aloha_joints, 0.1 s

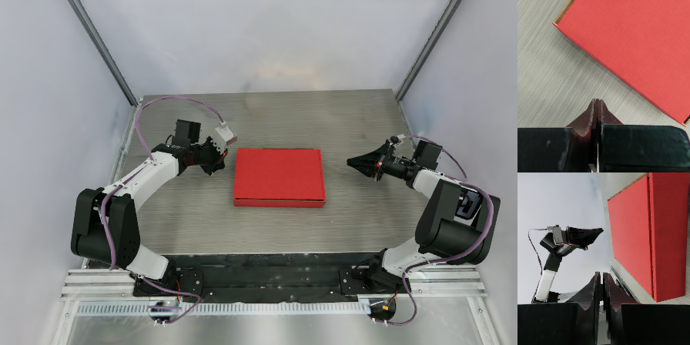R joints -25 90 43 0 -73 45, 328 -264 150, 57 79 -21, -14 -16 -98, 1. L joints -15 89 59 -22 27 31, 355 152 103, 42 -58 -70, -82 -58 0, 0. Camera -112 24 853, 50 1 -87, -1 -100 -2
[-0.265, 1.549, 1.029, -0.381, 0.469, 0.547, 0.00, -0.432, 1.576, 0.753, 0.003, -1.280, 0.793, 0.02]

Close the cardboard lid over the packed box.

[-0.229, 1.499, 1.107, -0.561, 0.494, 0.598, 0.00, -0.432, 1.576, 0.753, 0.003, -1.280, 0.793, 0.01]
